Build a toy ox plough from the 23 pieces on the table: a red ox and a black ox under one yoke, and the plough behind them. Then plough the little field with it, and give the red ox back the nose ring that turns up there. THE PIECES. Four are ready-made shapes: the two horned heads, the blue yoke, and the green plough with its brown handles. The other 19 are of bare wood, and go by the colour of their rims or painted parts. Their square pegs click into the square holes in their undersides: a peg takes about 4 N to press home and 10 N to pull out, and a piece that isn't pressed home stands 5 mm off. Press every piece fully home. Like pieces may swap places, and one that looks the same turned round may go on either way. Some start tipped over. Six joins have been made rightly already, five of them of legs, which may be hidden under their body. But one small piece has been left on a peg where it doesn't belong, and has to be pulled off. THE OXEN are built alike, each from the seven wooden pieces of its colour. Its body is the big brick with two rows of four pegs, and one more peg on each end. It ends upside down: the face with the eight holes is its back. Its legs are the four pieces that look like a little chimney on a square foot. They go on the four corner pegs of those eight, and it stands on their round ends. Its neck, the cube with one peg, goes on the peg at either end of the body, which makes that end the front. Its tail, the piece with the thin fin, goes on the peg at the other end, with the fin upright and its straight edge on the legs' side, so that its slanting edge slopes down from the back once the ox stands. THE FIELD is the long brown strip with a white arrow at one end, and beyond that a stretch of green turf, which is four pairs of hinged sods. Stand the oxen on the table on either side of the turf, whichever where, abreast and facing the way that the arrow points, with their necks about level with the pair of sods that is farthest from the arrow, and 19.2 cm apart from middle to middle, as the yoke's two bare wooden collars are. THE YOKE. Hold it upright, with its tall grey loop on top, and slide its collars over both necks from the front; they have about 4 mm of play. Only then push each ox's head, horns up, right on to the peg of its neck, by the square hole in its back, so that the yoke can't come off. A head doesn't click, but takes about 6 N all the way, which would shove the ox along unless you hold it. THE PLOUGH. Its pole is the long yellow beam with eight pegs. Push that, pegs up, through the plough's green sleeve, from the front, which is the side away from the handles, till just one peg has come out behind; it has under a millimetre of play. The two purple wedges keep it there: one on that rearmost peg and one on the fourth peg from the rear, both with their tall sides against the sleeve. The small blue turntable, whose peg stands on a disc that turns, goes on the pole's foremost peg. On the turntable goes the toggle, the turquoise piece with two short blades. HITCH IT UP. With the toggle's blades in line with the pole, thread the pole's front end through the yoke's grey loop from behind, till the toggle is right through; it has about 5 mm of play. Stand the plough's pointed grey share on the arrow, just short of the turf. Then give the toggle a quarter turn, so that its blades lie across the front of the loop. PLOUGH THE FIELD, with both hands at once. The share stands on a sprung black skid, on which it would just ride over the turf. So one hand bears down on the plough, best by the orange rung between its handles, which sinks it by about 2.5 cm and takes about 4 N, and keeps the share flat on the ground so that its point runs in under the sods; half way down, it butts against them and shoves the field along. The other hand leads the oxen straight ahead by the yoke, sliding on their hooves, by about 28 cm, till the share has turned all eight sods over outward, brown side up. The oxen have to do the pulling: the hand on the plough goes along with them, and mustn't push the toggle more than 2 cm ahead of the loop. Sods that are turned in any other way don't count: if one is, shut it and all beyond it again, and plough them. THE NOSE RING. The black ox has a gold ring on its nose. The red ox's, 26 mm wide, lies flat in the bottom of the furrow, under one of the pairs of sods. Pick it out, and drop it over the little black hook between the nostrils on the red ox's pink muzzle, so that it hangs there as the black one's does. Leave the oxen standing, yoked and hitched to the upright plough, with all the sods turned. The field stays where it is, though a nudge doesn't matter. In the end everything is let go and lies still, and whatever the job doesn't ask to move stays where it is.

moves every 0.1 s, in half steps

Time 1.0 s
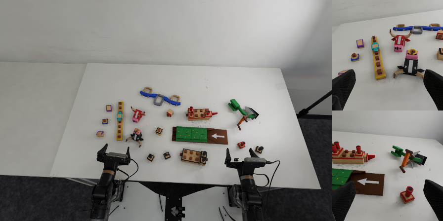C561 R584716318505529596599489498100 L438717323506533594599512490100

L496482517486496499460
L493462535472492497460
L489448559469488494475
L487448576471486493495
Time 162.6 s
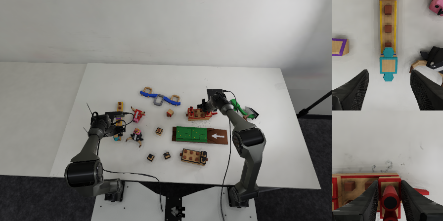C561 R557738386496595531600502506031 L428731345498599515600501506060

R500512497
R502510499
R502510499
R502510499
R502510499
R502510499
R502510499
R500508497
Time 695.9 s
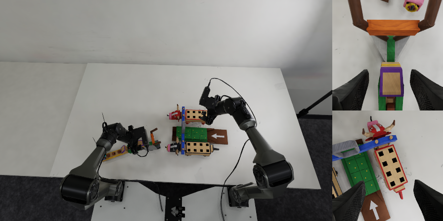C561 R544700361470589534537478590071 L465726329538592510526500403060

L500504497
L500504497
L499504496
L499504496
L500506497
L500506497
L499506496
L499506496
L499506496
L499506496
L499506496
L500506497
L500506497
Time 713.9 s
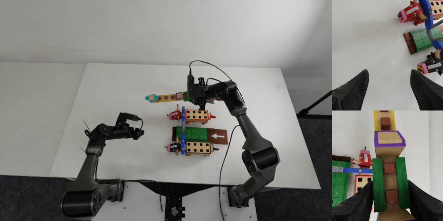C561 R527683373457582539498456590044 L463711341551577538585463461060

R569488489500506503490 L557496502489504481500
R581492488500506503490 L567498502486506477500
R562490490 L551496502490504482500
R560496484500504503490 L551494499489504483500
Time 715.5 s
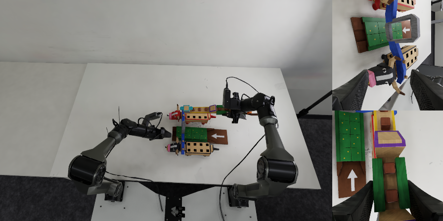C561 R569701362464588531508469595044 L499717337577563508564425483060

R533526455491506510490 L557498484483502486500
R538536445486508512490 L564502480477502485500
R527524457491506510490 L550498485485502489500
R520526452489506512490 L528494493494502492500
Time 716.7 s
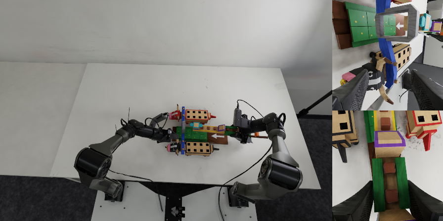C561 R581721342457589517518489598044 L507718334581559502559420493060

R494506492501504507490 L505492496
R489510496501504507490 L503492497
R487512497499504506490 L503492497
R487512497499504506490 L503492497
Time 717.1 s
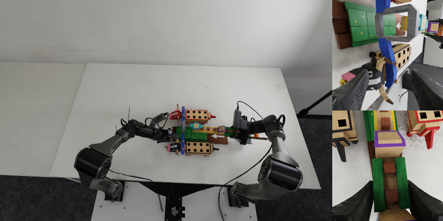C561 R581723342457589518519489598044 L507718334581559502559420493060

R486514499499502506490 L503492497
R485516497498502507490 L503492497
R483516496498502507490 L503492497
R485510497498502507490 L503494497
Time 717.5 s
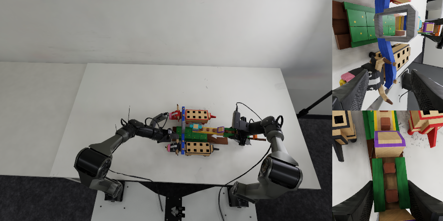C561 R581726342458589518519489598044 L508718334581559502559419492060

R486504496499502508490 L503494497
R487500497501502507490 L500496497
R487498497501502507490
R487498497501500507490
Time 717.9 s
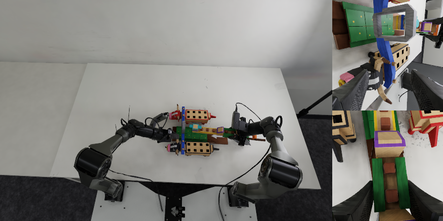C561 R580727342458589519520489597044 L508718334581558501558419492060

R489496496499500508490
R489496496499500508490
R489496496499500506490
R491498495499500506490
R491498495499500506490
R491496495
R492496496
R492496496
R492496496
R492496496
R492496496
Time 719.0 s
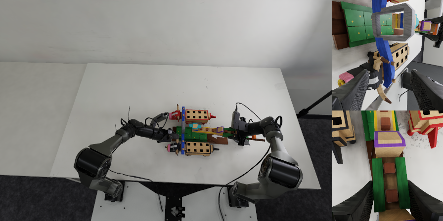C561 R580726342457588519520489597044 L508717334581558501558419491060

R492498496
R493498495
R495498494
R496498495
R496498495
R496498495
R496498495
R496498495
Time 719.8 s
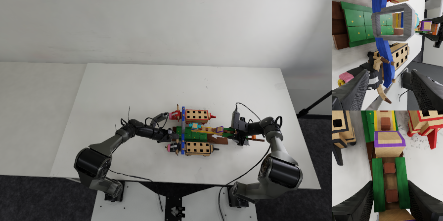C561 R579726342456588519521489597044 L508717334581558501558419491060

R496498495
R497498497
hold
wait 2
R488500505500496503490
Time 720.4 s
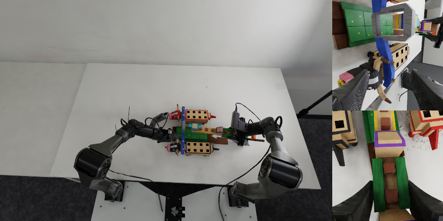C561 R579726342455588518521490597044 L508717334581558501558419491060

R481500508500492503490
R482500510500492503490
R486502512498494501490
R489502515498494501490
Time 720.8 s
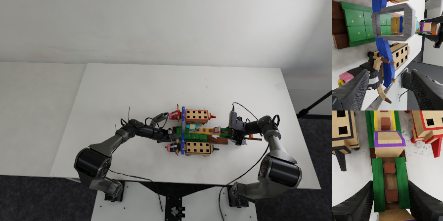C561 R576726342454587516517491598044 L508717334581558501558419491060

R489502515
R487502516500494500490
R487502516
R489502515500496500490
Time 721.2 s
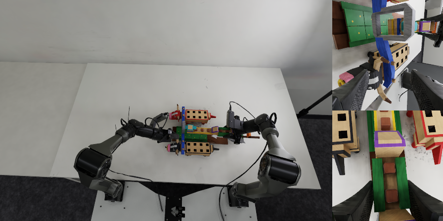C561 R573726343453587514512491599044 L508717334581558501558419491060

R495502512
R499502511
R503502510
R503502510
R503502510
R502500509
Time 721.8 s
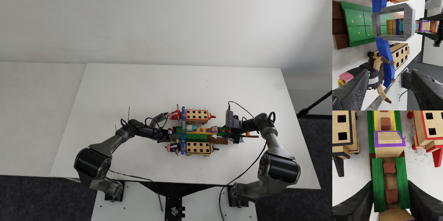C561 R572727344453587514511491599044 L508717334581558501558419491060

R502500509
R504500507
R502502506
R502502506
R502502506
R502502506
R502500506
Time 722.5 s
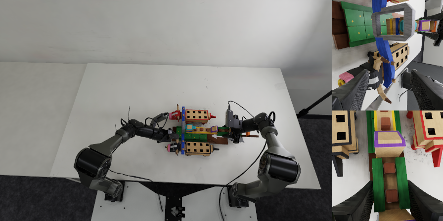C561 R572727344453587514511491599044 L508717334581558501558419491060

R504500505
R503500503
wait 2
R510502500500504500490
R517502496
R515502496500506500490
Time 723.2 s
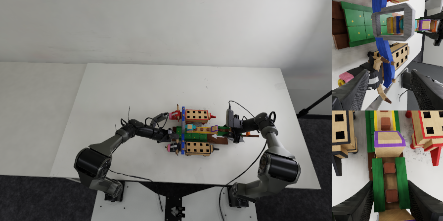C561 R573727344453587514512491599044 L508717334581558501558419491060

R516502494
R515502493
R508504494
R502504496
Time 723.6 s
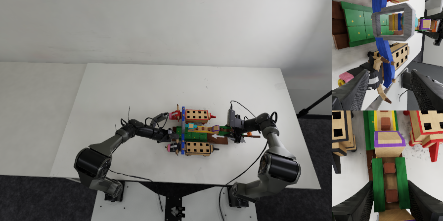C561 R575727345453587515514491599044 L508717334581558501558419491060

R494504499500496500490
R490504500
R493504501
R497502503
hold
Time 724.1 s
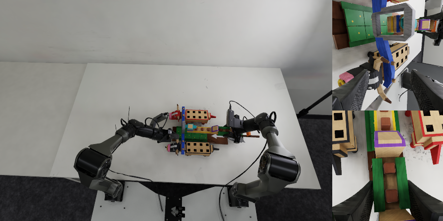C561 R573727344453587514513491599044 L508717334581558501558419491060

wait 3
R493502504
R487502506500498500490
R481502505
R481502505
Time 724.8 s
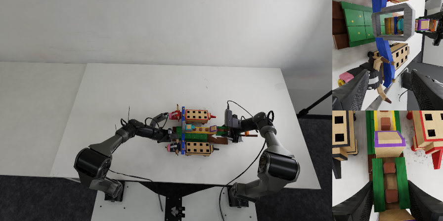C561 R571727345452587513511491599044 L508717334581558501558419491060

R481502505502500499490
R481504505
R478504505
R474504503
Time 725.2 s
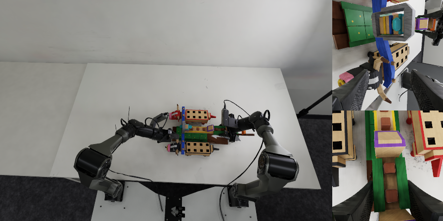C561 R567727346452587513510490599044 L508717334581558501558419491060

R470504501
R469504500
R470506499
R470506499
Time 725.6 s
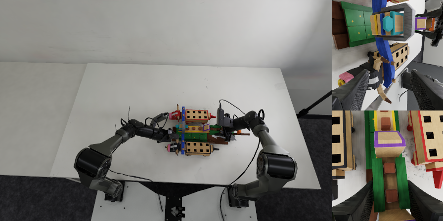C561 R562728347452587513510491599044 L508717334581558501558419491060

R483504498
R483502498
R485504497
R483504498
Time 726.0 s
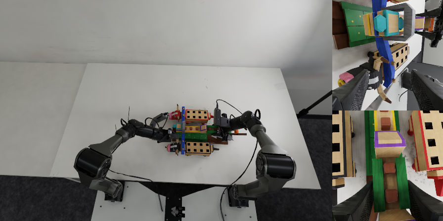C561 R558728347452587513510491599044 L508717334581558501558419491060

R483502498
R484502500
R484502500
R489502499
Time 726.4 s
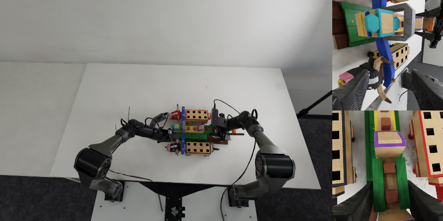C561 R556728347453587513510491599044 L508717334581558501558419491060

R493502498
R496502498
hold
hold
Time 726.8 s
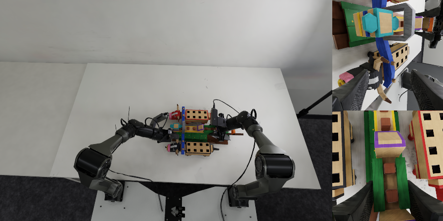C561 R555728347453587513510490599044 L508717334581558501558419491060

hold
R500502497
R500502497
R500502497
R499502496
R499502496
R499502496
R500502497
hold
R500504497
R500508497
R500508497498500501530
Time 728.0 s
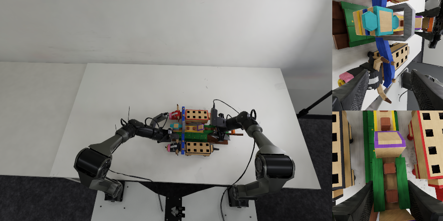C561 R555728347453587514511490599046 L508717334581558501558419491060

R501506494498500501530
R502506496498498501525
R505506496500498500506
R505506496
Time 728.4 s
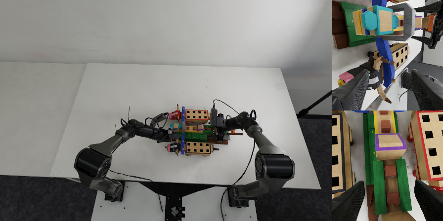C561 R554728347451586514512490599072 L508717334581558501558419491060

R505506496
R506506498
R507506499
R507506499
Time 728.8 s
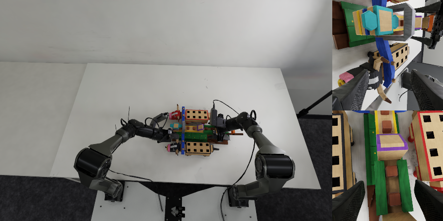C561 R554729347451586514512490599072 L508717334581558501558419491060

R506504498
R506504498
R506506498
R506506498
R504504499
R504504499
R504504499
R506504501
R507504499
R507504499
R504504499
R515486496 L503490503511510501490
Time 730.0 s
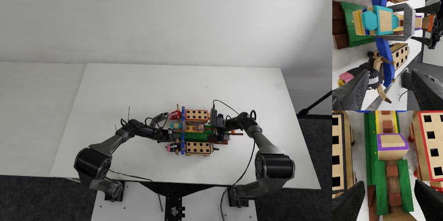C561 R554729347451586514511490599072 L508717334581558501558419491057

R525470492 L504480507524520501490
R532454489 L506472511535526502495
R535446489 L505470512541530502500
R526462491 L503470513541530505500
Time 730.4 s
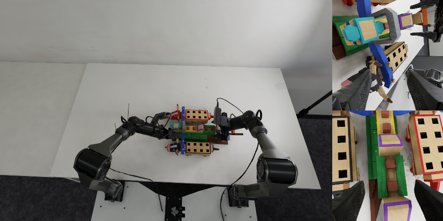C561 R557722346451586515511489599072 L509713335581559500556423470051

R518480493 L502472512541532505500
R511492494 L502474512541532505500
R510496497 L500476513539532506500
R509496498 L499478514539532506500
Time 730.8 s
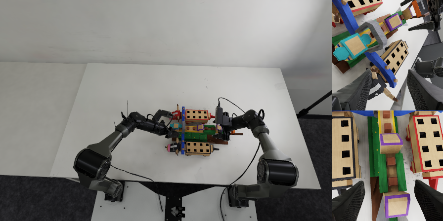C561 R558721345451586514511490599072 L509709337580561499550433445051

R507496499 L499482514539532506500
R506496498 L497486515539532509500
R506498498 L495490519539532509500
R506498498 L494494521537532511500
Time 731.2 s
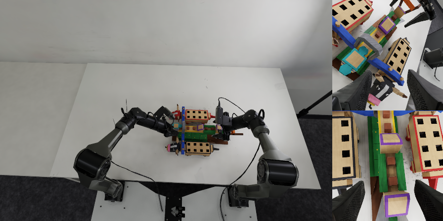C561 R559721345451586514511490599073 L509706339577564499540449424051

R504498499 L495498522536532512500
R504498499 L494500524534532513500
R506498498 L492502525534532513500
R506498498 L490506526533532514500
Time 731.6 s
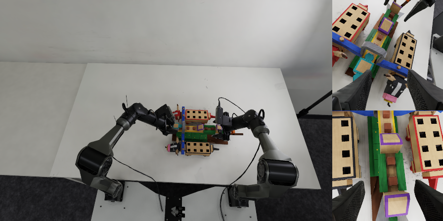C561 R559721345451586514511490599073 L508705341573568498527468409051

R504498499 L490508529533532514500
R504498499 L490510532532532517500
R506498498 L488512533532532517500
R506498498 L487516531530532517500
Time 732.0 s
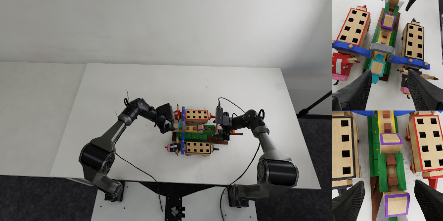C561 R559721345451586514511490599073 L506706346567574498512487402051

R506498498 L490518529526530515500
R504498499 L492516525519524513500
R504498499 L497518518513516510500
R504498499 L502518514509512508500
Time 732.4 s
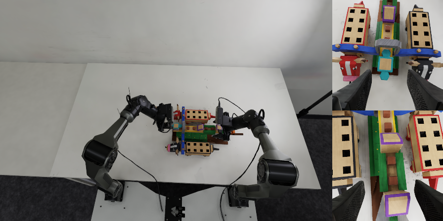C561 R559721345451586514511490599073 L504708349562578498500497400051

R504498499 L505520512508510506500
R504498499 L507520512507508505500
R504498499 L507518512507508505500
R503498500 L507512512505504503500
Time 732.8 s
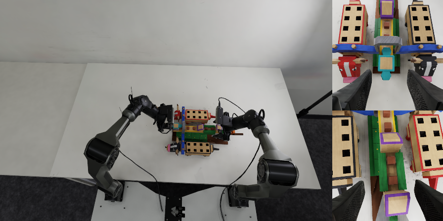C561 R559721345451586514511490599073 L505711349560580496494499400051

L506508511
L505506509
L505504509
L505504509
L505504509
L506504508
L505504509
L504504507
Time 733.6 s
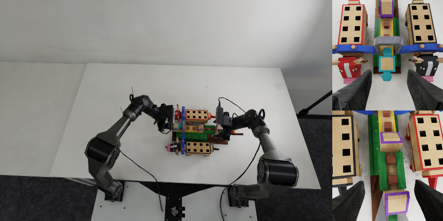C561 R559721345452587514510490599073 L505711349560580496494500400051

L502504506
L502504506
L502504506
L502502506
L502504506
L501502504
L503502503
L503502503
L503502503
L501502504
L503500503
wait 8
L507514502
L514528501
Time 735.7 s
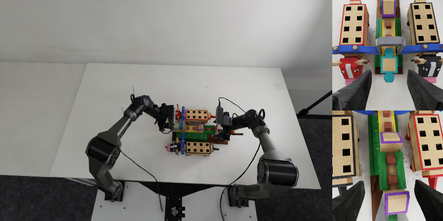C561 R559721345452587514510490599073 L506713350559581497494501400051

L520534502
L519534497
L517528496
L512518495
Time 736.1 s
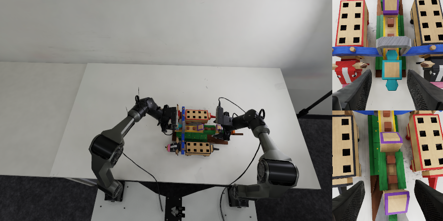C561 R559721345452587514510490599073 L508717351558581498493502400051

L512514495
L511514494
L512516493
L512518493
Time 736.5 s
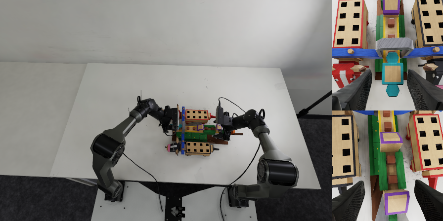C561 R559721345452587514510490599073 L510720351558581498493502400051

L513518494
L509512495
L506508495
L502504493
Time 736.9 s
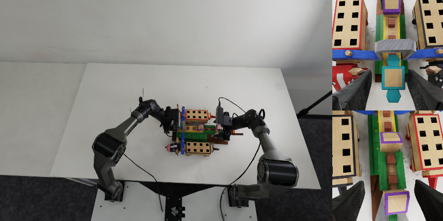C561 R559721345452587514510490599073 L511721351558581498493502400051

L502502493
L502502493
L502502493
L502502493
L502502493
L502502493
L502502493
L502500496
hold
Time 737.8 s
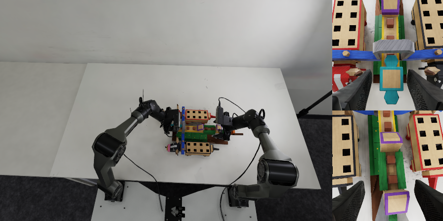C561 R559721345452587514510490599073 L511722350559581497494501400051

hold
hold
L499500498500500497495
L499500498500500497495
L498500501502500499492
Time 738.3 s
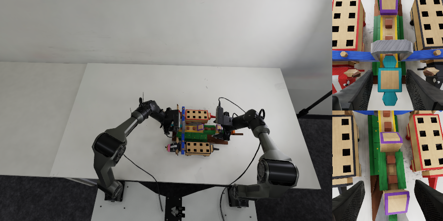C561 R559721345452587514510490599073 L512722349560580497493501400045

L498496504500498500492
L498496504500498500492
L497496503500498500492
L498496504503498500492
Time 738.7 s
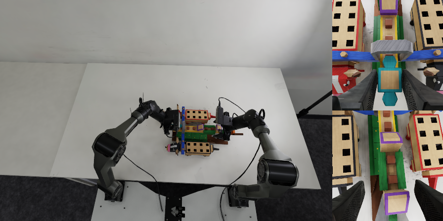C561 R559721345452587514510490599073 L512722350560580497493501400033

L498496504503498500492
L497496503500500500492
L497496503500500500495
L497496503500500500495
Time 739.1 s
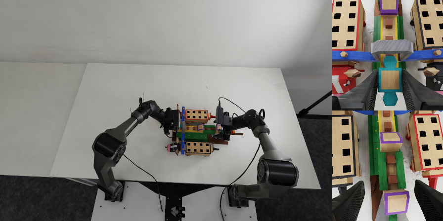C561 R559721345452587514510490599073 L512722350560580497493501400031

L498496504503498500506
L498496504
L498496504
L497496503
L497496503
L497496503
L497496503
L497496503
L497496503
L497496503
L498498501
hold
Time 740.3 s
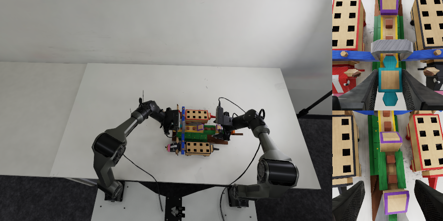C561 R559721345452587514510490599073 L512722350560580497494501400031

hold
L500498503499484498500
L498498504497470500500
L499498506497460500500
L502498506496456498500
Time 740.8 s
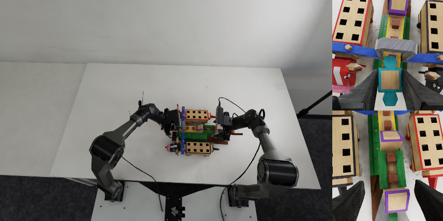C561 R559721345452587514510490599073 L511722350559580506510500400031

L501498504496454498500
L501498504497454500500
L501498504497454500500
L501498504499456498500
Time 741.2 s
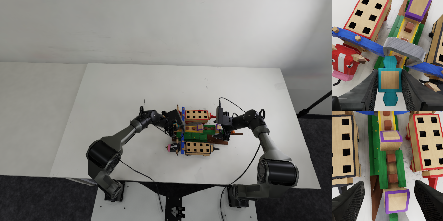C561 R559721345452587514510490599073 L512722351556581519536498407031

L501500504499456498500
L501498504499456498500
L499498506496454498500
L499498506496454498500
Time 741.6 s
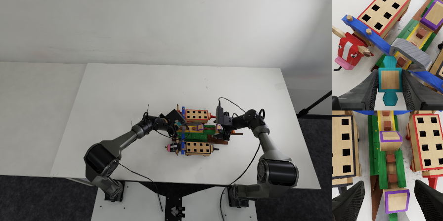C561 R559721345452587514510490599073 L511722351549581531558496419031

L499498506499456498500
L499498506499456498500
L501498504499456498500
L498498504499454498500
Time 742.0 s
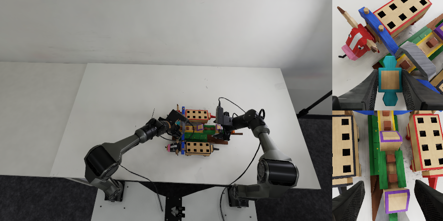C561 R559721345452587514510490599073 L511722352540582542577495436031

L498498504499454498500
L498498504497454500500
L499498506497454500500
L499498508497454500500
